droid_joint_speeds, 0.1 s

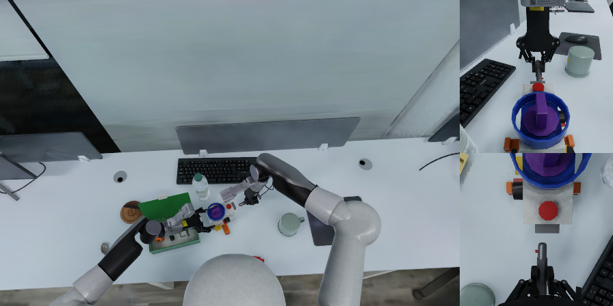R joints 97 26 -109 -72 29 19 70, 469 -75 117, -8 20 -98, 93 37 0, 13. L joints -37 62 61 -104 -46 14 -30, 404 97 95, 31 -79 -53, -93 -37 0, 69. Camera 55 -5 1252, 50 0 -87, -4 -100 -2

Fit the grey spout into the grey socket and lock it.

[0.00, 0.00, 0.00, 0.00, 0.00, 0.00, 0.00, 1.00, 0.00, -0.10, 0.03, 0.06, 0.04, 0.01, 0.03, 0.00]
